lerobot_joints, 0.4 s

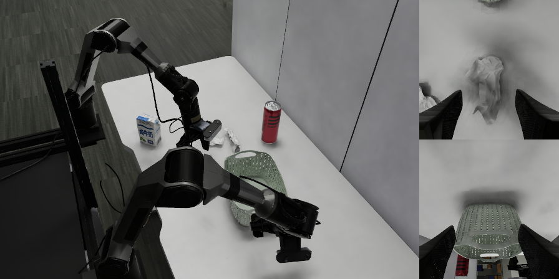R joints -21 116 -76 36 67 61, 376 -326 100, 12 55 -83, -98 19 -1, 79. L joints -42 116 -74 -1 42 20, 305 31 47, 8 -15 -99, -86 -51 1, 65. Camera 20 -824 912, 26 70 -67, 93 -36 0
{"right_j1.pos": -21.1, "right_j2.pos": 115.8, "right_j3.pos": -76.3, "right_j4.pos": 36.4, "right_j5.pos": 66.8, "right_j6.pos": 61.3, "right_grip.pos": 79, "left_j1.pos": -42.3, "left_j2.pos": 116.4, "left_j3.pos": -74.4, "left_j4.pos": -1.4, "left_j5.pos": 41.6, "left_j6.pos": 20.4, "left_grip.pos": 66}

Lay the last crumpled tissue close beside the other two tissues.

{"right_j1.pos": -21.1, "right_j2.pos": 115.8, "right_j3.pos": -76.3, "right_j4.pos": 36.4, "right_j5.pos": 66.8, "right_j6.pos": 61.3, "right_grip.pos": 80, "left_j1.pos": -42.4, "left_j2.pos": 121.5, "left_j3.pos": -72.6, "left_j4.pos": -1.7, "left_j5.pos": 34.6, "left_j6.pos": 20.6, "left_grip.pos": 65}
